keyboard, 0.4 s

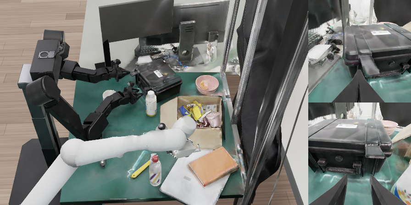R -89 1673 1694, 75 28 60, 62 1 -78, 38. L -165 1644 1848, 91 24 34, 36 -1 -93, 0. Camera 1769, 0 72 69, 100 0 0

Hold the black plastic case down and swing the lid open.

R> f1 x1 L> a1 w1
